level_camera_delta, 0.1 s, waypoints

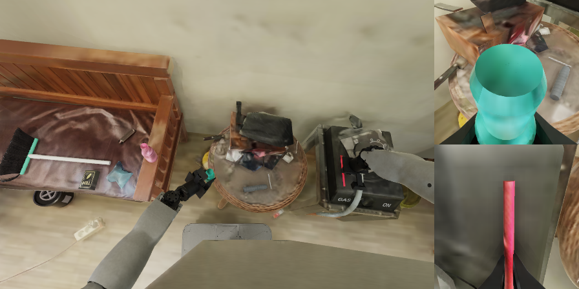R 593 971 252, 1 100 0, -99 1 12, 8. L -28 900 210, 67 48 57, 64 0 -76, 43. Base. Head 0 68. Camera 1115, 0 93 37, 100 0 0

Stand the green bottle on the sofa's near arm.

R500500499500500501492 L499498500500500498487
